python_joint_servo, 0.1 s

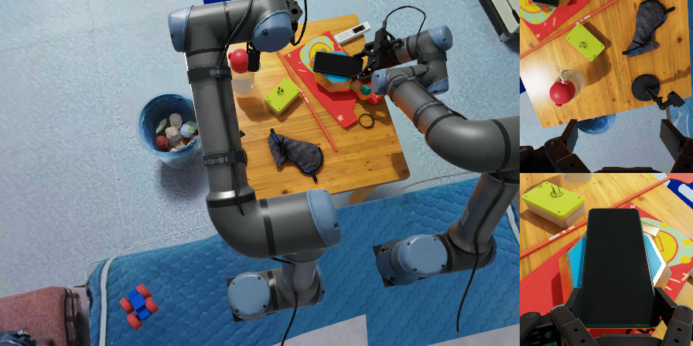R joints -94 -117 -101 -35 131 -65, 661 -254 149, 27 64 -72, 92 -39 0, 80. L joints -92 -105 -51 -113 94 100, 568 114 475, 1 6 -100, -97 23 1, 88. Camera -18 221 1357, 30 -6 -95, -21 -98 0
right.servo_j([-1.637, -2.038, -1.759, -0.607, 2.286, -1.135])
right.gripper.move(0.080)
left.servo_j([-1.614, -1.835, -0.888, -1.979, 1.637, 1.743])
left.gripper.move(0.088)

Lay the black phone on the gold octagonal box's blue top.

right.servo_j([-1.638, -2.040, -1.763, -0.602, 2.287, -1.137])
right.gripper.move(0.065)
